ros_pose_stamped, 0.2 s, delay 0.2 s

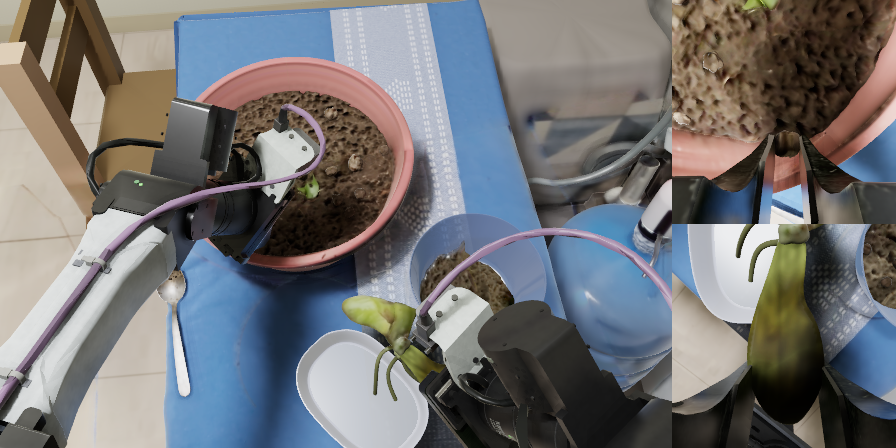R 162 -127 172, 44 39 -81, 65 -76 -1, 41. L 390 82 133, 38 -41 -83, -78 -63 -4, 17. Camera 53 -2 824, 44 -2 -90, -8 -100 -2
right_pose: {position: {x: 0.1623, y: -0.1274, z: 0.1719}, orientation: {x: -0.892, y: -0.331, z: -0.287, w: 0.109}}
right_gripper: {position: 0.0408}
left_pose: {position: {x: 0.3902, y: 0.0818, z: 0.1332}, orientation: {x: 0.861, y: -0.417, z: 0.272, w: 0.107}}
left_gripper: {position: 0.0167}

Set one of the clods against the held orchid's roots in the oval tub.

right_pose: {position: {x: 0.1451, y: -0.1069, z: 0.1468}, orientation: {x: -0.883, y: -0.348, z: -0.291, w: 0.119}}
right_gripper: {position: 0.0331}
left_pose: {position: {x: 0.2685, y: 0.0340, z: 0.1672}, orientation: {x: 0.833, y: -0.419, z: 0.249, w: 0.263}}
left_gripper: {position: 0.0096}
